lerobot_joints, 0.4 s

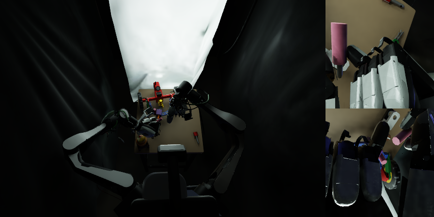R joints 11 -88 80 -5 -89 -3, 368 -11 195, -38 76 -53, -56 27 79, 34, tips 49 99 62, 50 40 68, 27 74 -2, 39 71 -18, 48 69 -36. L joints 20 -52 59 121 -65 65, 387 65 127, 59 -32 -74, -72 -63 -30, 14, tips 33 -98 63, 36 -47 71, 25 -74 9, 40 -72 -4, 57 -69 -15. Camera -100 38 1163, 49 -1 -87, 1 -100 1
{"right_j1.pos": 10.8, "right_j2.pos": -88.4, "right_j3.pos": 80.0, "right_j4.pos": -4.9, "right_j5.pos": -88.6, "right_j6.pos": -2.5, "right_grip.pos": 36, "right_thumb_x.pos": 48.8, "right_thumb_y.pos": 99.0, "right_thumb_z.pos": 61.6, "right_index_x.pos": 50.3, "right_index_y.pos": 39.8, "right_index_z.pos": 68.0, "right_middle_x.pos": 27.2, "right_middle_y.pos": 73.7, "right_middle_z.pos": -2.4, "right_ring_x.pos": 39.0, "right_ring_y.pos": 71.2, "right_ring_z.pos": -18.0, "right_little_x.pos": 48.0, "right_little_y.pos": 68.8, "right_little_z.pos": -36.1, "left_j1.pos": 19.7, "left_j2.pos": -52.5, "left_j3.pos": 59.1, "left_j4.pos": 120.8, "left_j5.pos": -65.2, "left_j6.pos": 65.5, "left_grip.pos": 14, "left_thumb_x.pos": 33.2, "left_thumb_y.pos": -97.7, "left_thumb_z.pos": 63.1, "left_index_x.pos": 35.9, "left_index_y.pos": -46.7, "left_index_z.pos": 70.7, "left_middle_x.pos": 25.2, "left_middle_y.pos": -74.0, "left_middle_z.pos": 8.7, "left_ring_x.pos": 40.4, "left_ring_y.pos": -72.3, "left_ring_z.pos": -4.4, "left_little_x.pos": 57.0, "left_little_y.pos": -69.2, "left_little_z.pos": -15.4}

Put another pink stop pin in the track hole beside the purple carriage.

{"right_j1.pos": 10.8, "right_j2.pos": -88.5, "right_j3.pos": 80.1, "right_j4.pos": -4.8, "right_j5.pos": -88.6, "right_j6.pos": -2.5, "right_grip.pos": 32, "right_thumb_x.pos": 48.8, "right_thumb_y.pos": 99.4, "right_thumb_z.pos": 61.7, "right_index_x.pos": 50.3, "right_index_y.pos": 39.8, "right_index_z.pos": 68.0, "right_middle_x.pos": 27.2, "right_middle_y.pos": 73.7, "right_middle_z.pos": -2.4, "right_ring_x.pos": 39.1, "right_ring_y.pos": 71.2, "right_ring_z.pos": -17.9, "right_little_x.pos": 47.8, "right_little_y.pos": 68.7, "right_little_z.pos": -36.2, "left_j1.pos": 18.1, "left_j2.pos": -51.9, "left_j3.pos": 57.7, "left_j4.pos": 122.7, "left_j5.pos": -64.7, "left_j6.pos": 67.2, "left_grip.pos": 0, "left_thumb_x.pos": 33.2, "left_thumb_y.pos": -97.9, "left_thumb_z.pos": 63.2, "left_index_x.pos": 35.9, "left_index_y.pos": -46.6, "left_index_z.pos": 70.7, "left_middle_x.pos": 25.2, "left_middle_y.pos": -74.0, "left_middle_z.pos": 8.7, "left_ring_x.pos": 40.5, "left_ring_y.pos": -72.3, "left_ring_z.pos": -4.4, "left_little_x.pos": 57.0, "left_little_y.pos": -69.2, "left_little_z.pos": -15.4}
